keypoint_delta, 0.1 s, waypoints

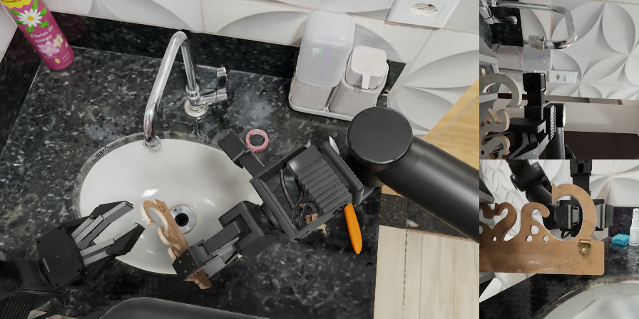R -64 618 77, -79 33 -51, 32 94 13, 70. L -161 613 146, 83 -16 53, 52 -6 -85, 31. Camera 753, 0 93 36, 100 0 0

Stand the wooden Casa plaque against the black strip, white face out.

R500500499503512502496489500 L505499503497501504502500496
